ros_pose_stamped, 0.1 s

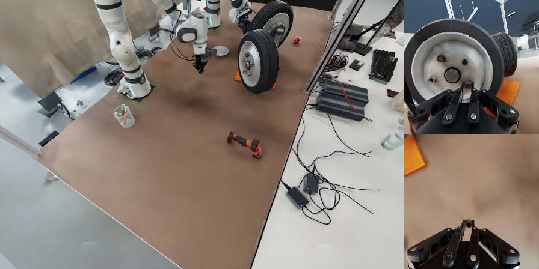R 299 -218 68, 0 0 -100, -27 -96 0, 20. L 499 251 164, 82 -57 1, -55 -80 -23, 20. Camera 853 -1130 863, -29 48 -83, 87 50 -2
right_pose: {position: {x: 0.2992, y: -0.2178, z: 0.0679}, orientation: {x: -0.991, y: 0.134, z: 0.000, w: 0.002}}
right_gripper: {position: 0.0203}
left_pose: {position: {x: 0.4993, y: 0.2514, z: 0.1642}, orientation: {x: 0.642, y: -0.288, z: 0.698, w: 0.132}}
left_gripper: {position: 0.0197}

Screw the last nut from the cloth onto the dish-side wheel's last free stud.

right_pose: {position: {x: 0.2992, y: -0.2177, z: 0.0677}, orientation: {x: -0.991, y: 0.135, z: 0.000, w: 0.002}}
right_gripper: {position: 0.0000}
left_pose: {position: {x: 0.4997, y: 0.2499, z: 0.1619}, orientation: {x: 0.644, y: -0.287, z: 0.696, w: 0.134}}
left_gripper: {position: 0.0004}
